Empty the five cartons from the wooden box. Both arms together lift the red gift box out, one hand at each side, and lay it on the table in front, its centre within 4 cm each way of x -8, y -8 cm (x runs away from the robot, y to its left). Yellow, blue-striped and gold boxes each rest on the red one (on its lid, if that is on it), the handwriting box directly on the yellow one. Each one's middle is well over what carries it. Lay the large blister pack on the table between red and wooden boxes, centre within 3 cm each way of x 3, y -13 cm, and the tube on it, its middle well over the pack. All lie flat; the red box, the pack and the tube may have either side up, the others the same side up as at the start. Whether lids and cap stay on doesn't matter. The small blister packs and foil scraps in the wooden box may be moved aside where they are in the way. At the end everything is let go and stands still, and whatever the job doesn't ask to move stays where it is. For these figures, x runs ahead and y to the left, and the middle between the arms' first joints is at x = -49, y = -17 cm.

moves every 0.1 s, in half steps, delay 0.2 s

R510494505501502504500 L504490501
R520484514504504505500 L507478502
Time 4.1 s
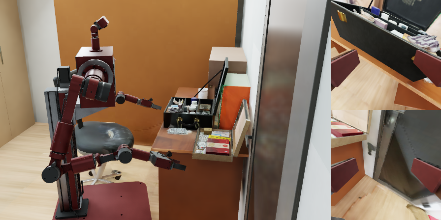C520 R521696597592536514524474407092e382679557 L491695805592538514526470408092e349682773

R544468525506508513500 L520452504
R562458532506512519500 L529430505
R584438543510518524500 L539416502
R598432551512520530500 L545410495
R595434567512520530500 L549428475501504502500
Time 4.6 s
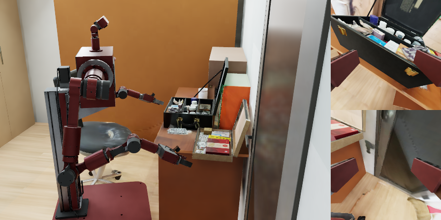C520 R531692601587549507519479404092e400687571 L496684805591538514527470408092e359686774

R585442577510520528500 L547448459504508505500e611526504
R568456599510520530500 L553470431506512511500e609518490
R554470615512520530500 L558486410508516512500
R545478626512520530500 L562492396508518512500
R542482629511520532500 L562496392509518514500
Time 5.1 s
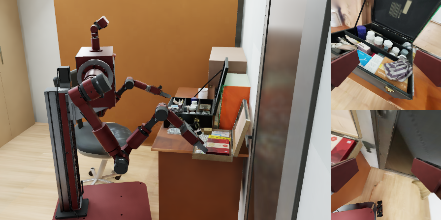C520 R552681619569572496503491400092e450686609 L509670794590543509521475405092e387693774

R540482630509520533500 L564494389507518514500
R538482631508520531500 L564494389507518514500
R534484613508516525500 L564494389509518514500
R529484596507512521500 L564494389509520514500
R519488563505510515500 L564496389510520516500
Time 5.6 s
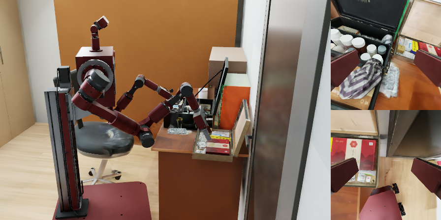C520 R562679650543590492485498401092e473663636 L526671766584555499508486401092e413690764

R514488542503506508500 L566496389510518516500
R507490521 L570508396507518514500
R503492509 L574522401507520514500
R503494503 L577536410507520514500
R501494504 L580546418509520514500
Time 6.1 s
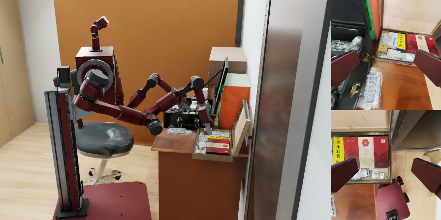C520 R565679662532594491479498402092e481651643 L544673738574567491492495400092e436681755

R502494506 L568542432508516512500
R502494506 L558534442506514511500
R501496502 L539522459503510508500
L523510473501506504500
L507504485
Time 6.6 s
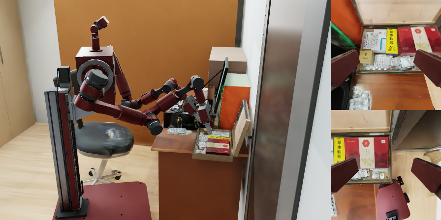C520 R565678662532594492478499402092e481651643 L561684720564576486478501403092e451671753

L501498491
L499498496
L499498496
L498498494
L498498494
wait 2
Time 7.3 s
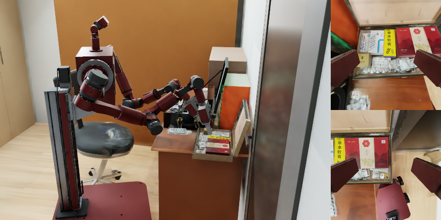C520 R565678662532594492478499402092e481651643 L564685718563577486476501403092e453669752

hold
hold
R503508497500498500460 L499508498500500500467
R507516496500498500460 L501518497500500500467
R515534489500500500460 L504540494500500500489
R521550480500500500460 L506556492
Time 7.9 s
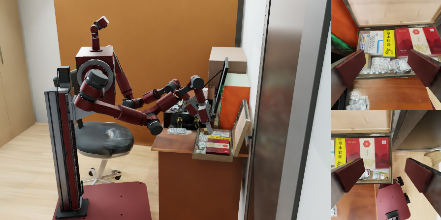C520 R566678662533594492479499402062e481651642 L564685717563576485475501403066e453669752

R529568473500498500462 L506570492498502501500
R534578469500496500477 L506576492
R530572471 L502570495
R523560475 L503560497
R516540484 L501542497
